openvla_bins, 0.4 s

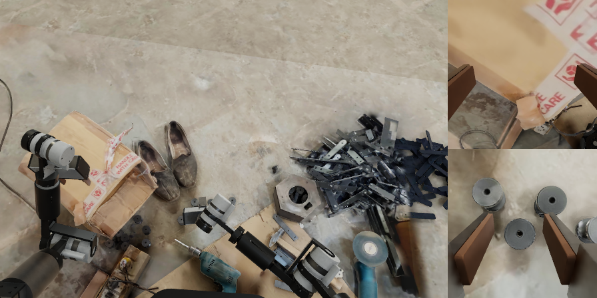R -80 228 1429, -6 -3 100, 99 -9 6, 36. L -478 106 1186, 1 43 90, 100 4 -3, 74. Camera 1445, 1 -45 -89

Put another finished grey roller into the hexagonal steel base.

128 136 142 128 128 128 144 128 128 128 128 128 128 255
